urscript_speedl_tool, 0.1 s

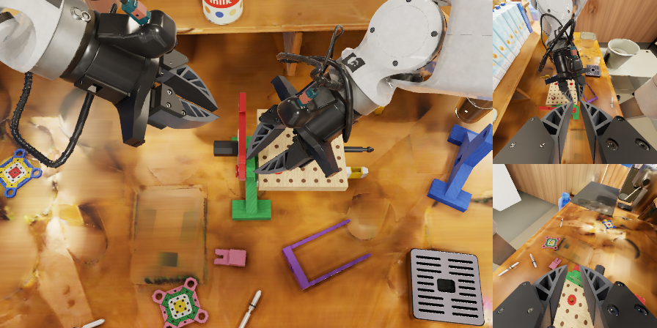R 23 571 270, -67 70 -25, -45 -11 89, 21. L -44 434 265, 69 72 1, 3 -1 -100, 22. Camera 784, 0 91 42, 100 0 0

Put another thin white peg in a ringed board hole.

speedl(in_tool([0.049, -0.273, 0.221, 1.05, -0.71, -1.05]), a=5) # right
rq_move(192) # right
speedl(in_tool([0.000, 0.000, 0.000, 0.00, 0.00, 0.00]), a=5) # left
rq_move(197) # left
